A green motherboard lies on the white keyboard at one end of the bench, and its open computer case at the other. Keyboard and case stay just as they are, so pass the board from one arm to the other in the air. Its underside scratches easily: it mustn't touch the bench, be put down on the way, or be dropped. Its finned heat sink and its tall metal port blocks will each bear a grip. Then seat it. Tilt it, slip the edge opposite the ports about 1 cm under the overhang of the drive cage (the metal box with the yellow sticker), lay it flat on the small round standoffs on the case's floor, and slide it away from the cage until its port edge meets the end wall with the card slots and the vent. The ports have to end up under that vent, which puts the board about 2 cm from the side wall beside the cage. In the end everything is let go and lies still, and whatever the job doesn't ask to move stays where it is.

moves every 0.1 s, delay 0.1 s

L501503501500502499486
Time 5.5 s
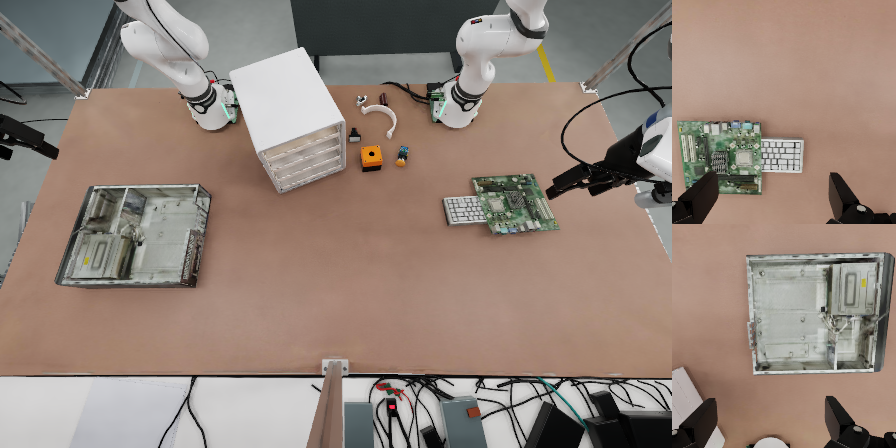C570 R349607326500600508400500500089e360565434 L619627310496600499401496491089e624565430

L503506501501504499486
L506513503502508497486
L509519504502512496500
L514526506503517493500
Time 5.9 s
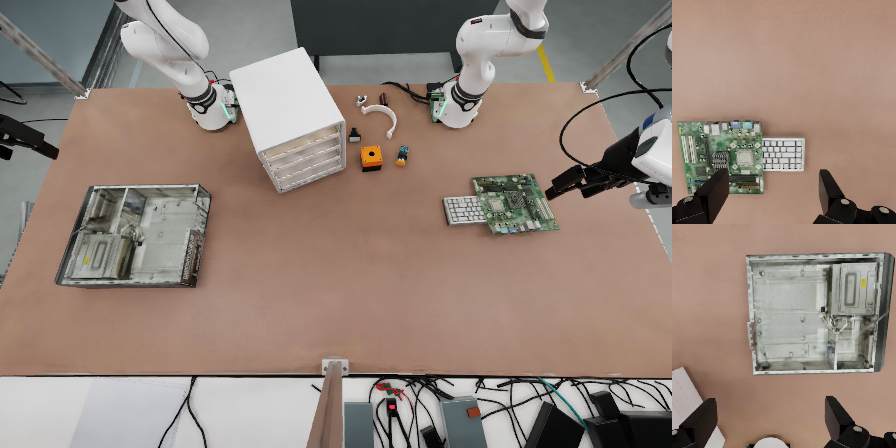C570 R349607326500600508400500500089e360565434 L619629311497600500400497494075e624566430

L517531506504521492500
L519535507504524491500
L518537507504525491500
L518538507504525491500
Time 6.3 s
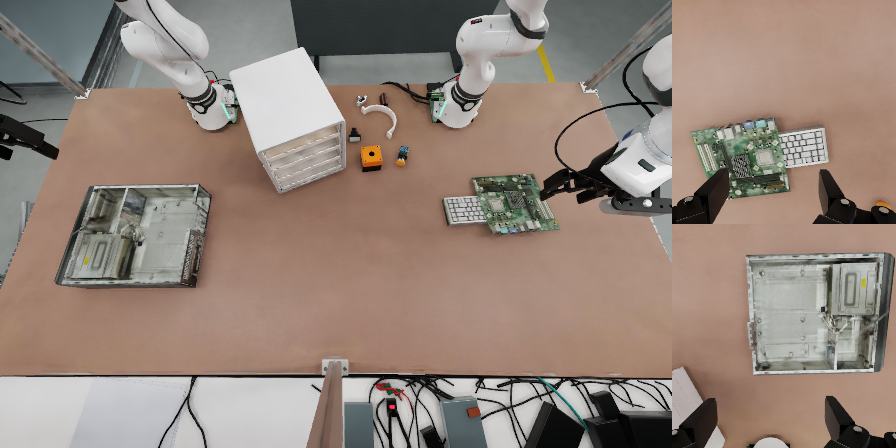C570 R349607326500600508400500500089e360565434 L624638313503600505401503514075e624566429

L517537508504526491500
L517536508504526490500
L517536509504526490500
L516535509504526490500
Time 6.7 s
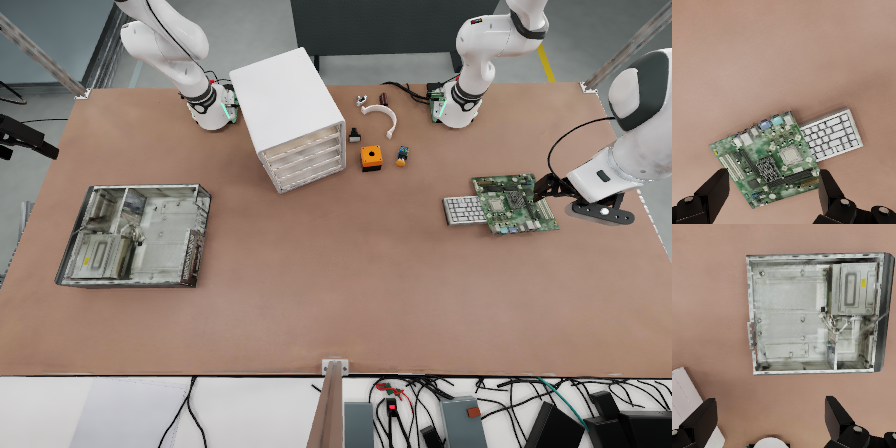C570 R349607326500600508400500500089e360565434 L629650315513599508408509538075e624566429

L516535509504526491500
L516535509504526491500
L516535509504526491500
L516535509505527491500
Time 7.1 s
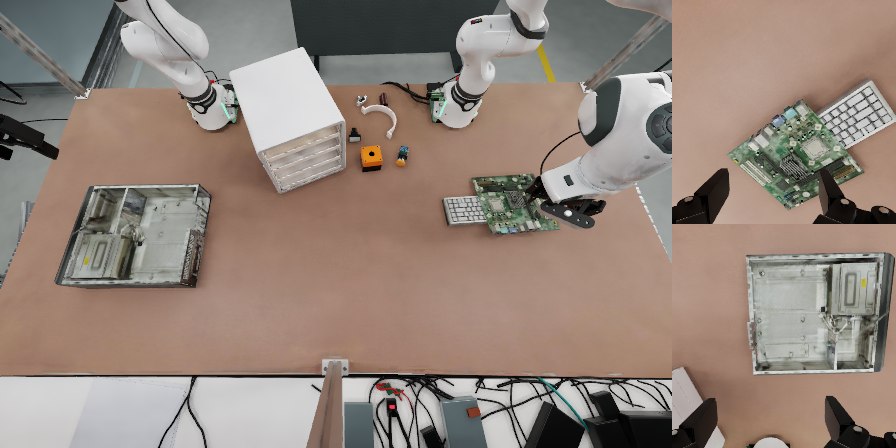C570 R349607326500600508400500500089e360565434 L634661318523597508421514560075e624566429

L516535509505527491500
L515534509505527491500
L515535509504526491500
L516535509504526491500
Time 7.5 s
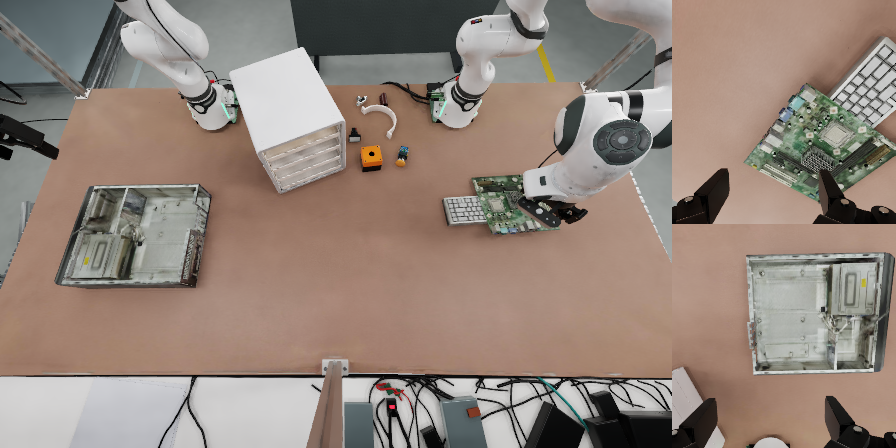C570 R349607326500600508400500500089e360565434 L640672321533594506441516579075e624566429

L516536509505526491500
L518537508505526491500
L520539507505526492500
L523541506505524493500
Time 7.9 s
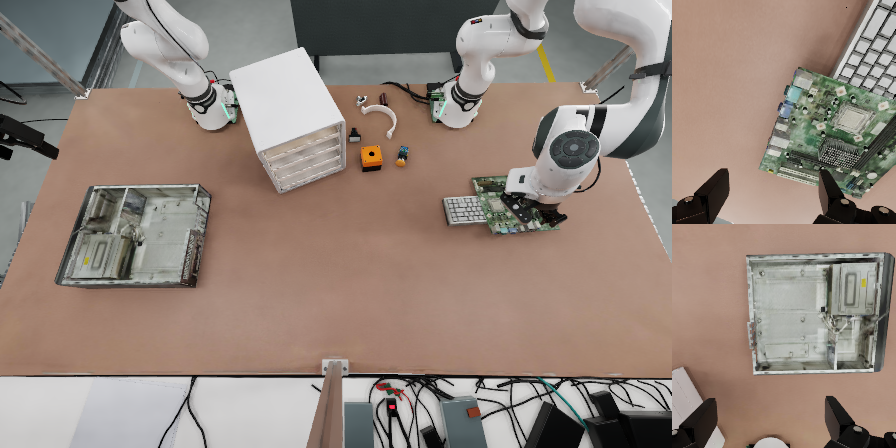C570 R349607326500600508400500500089e360565434 L644684323543590501464516592075e624566428

L523540505504521494500
L520534504503518495500
L517529502503514496500
L514523500502511497500
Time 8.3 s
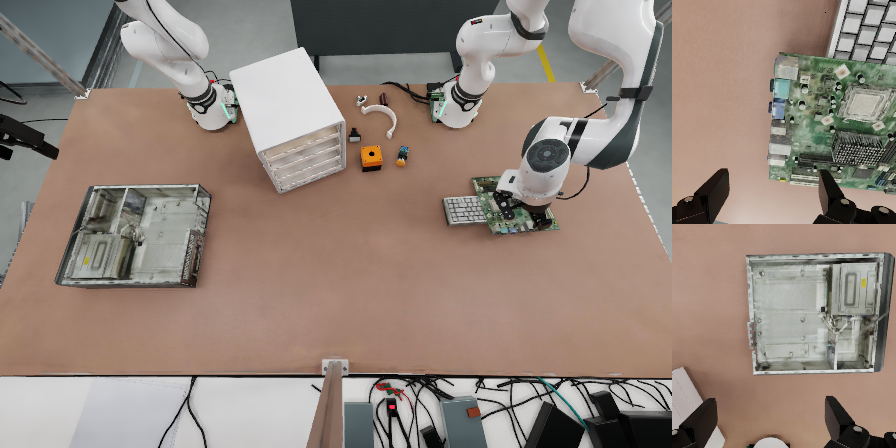C570 R349607326500600508400500500089e360565434 L650696325548588496483513598075e625568425

L512518498501508497500
L510514497500507498500
L509512498500505498500
L507508498500504499500
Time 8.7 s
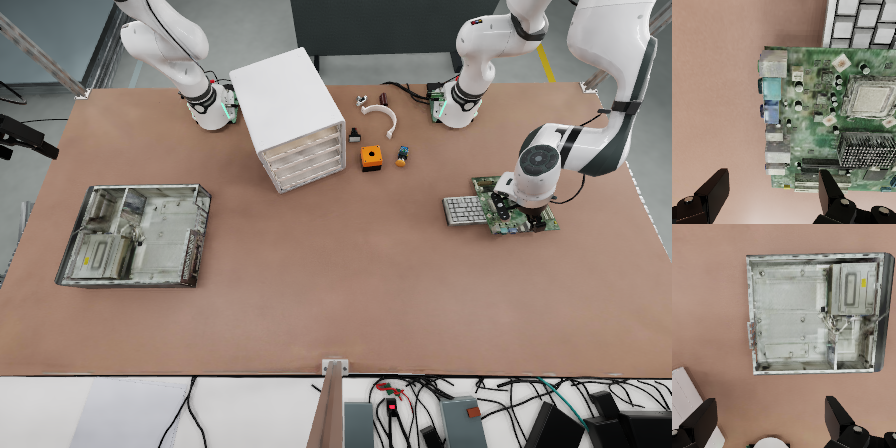C570 R349607326500600508400500500089e360565434 L653702325550587494490512599075e626569421

L507507499500503499500
L506507498
L507507498
L507508497
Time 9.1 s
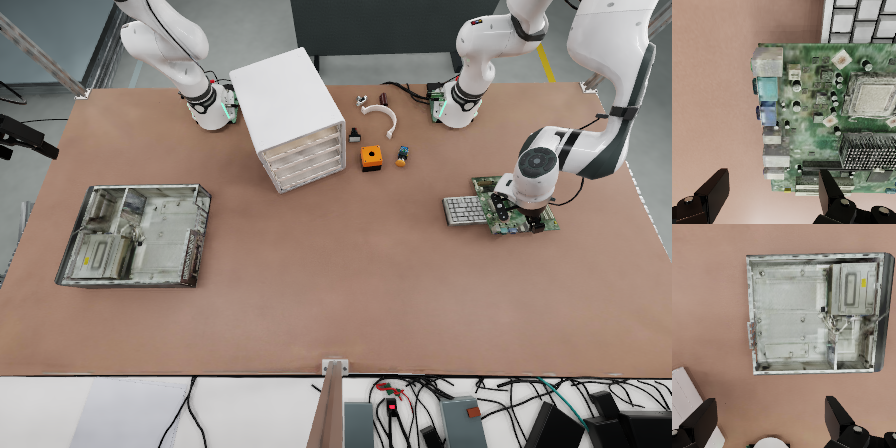C570 R349607326500600508400500500089e360565434 L655704326550586494492511599075e627570420

L506507497
L505504497
L503502497
L503500496
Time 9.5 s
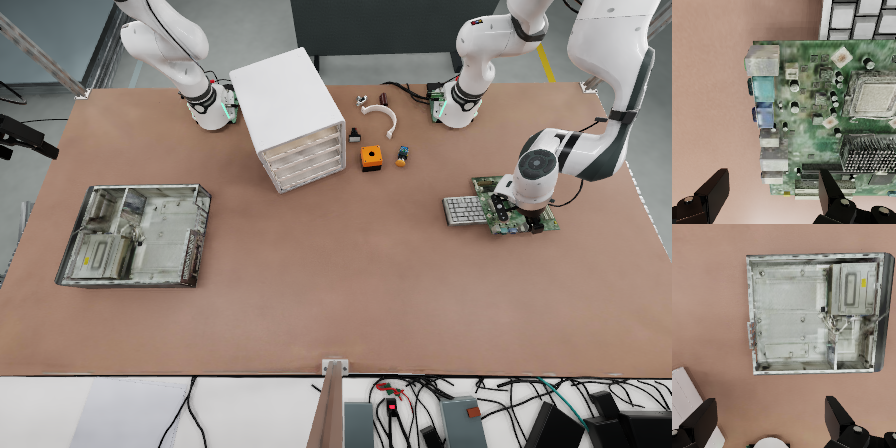C570 R349607326500600508400500500089e360565434 L656706326550587495493510599075e627570419

L502499496
L502499496
L502500497
L501500498
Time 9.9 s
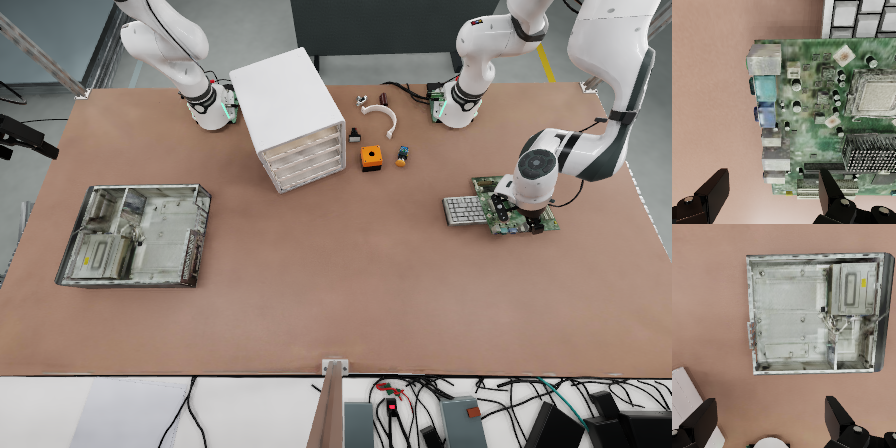C570 R349607326500600508400500500089e360565434 L656706325550586494494511599075e627571418

hold
hold
hold
L502503500
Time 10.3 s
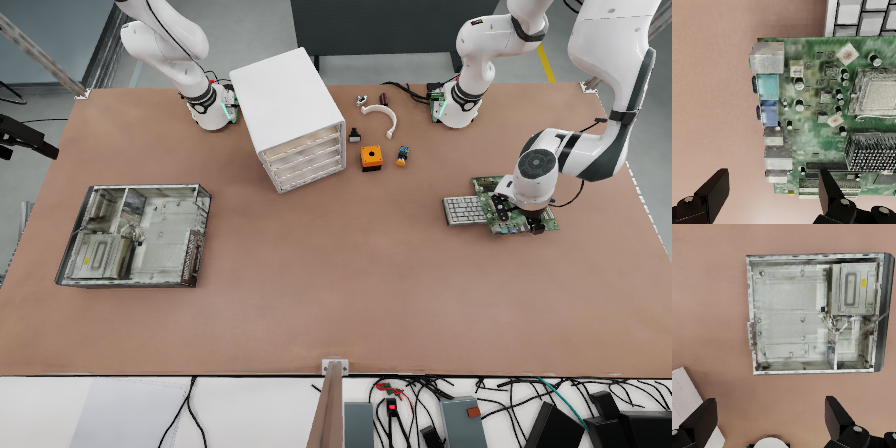C570 R349607326500600508400500500089e360565434 L656706325550586493494512599075e627571418

L503506500
L504508500
L505509500
L504507499
L504507499
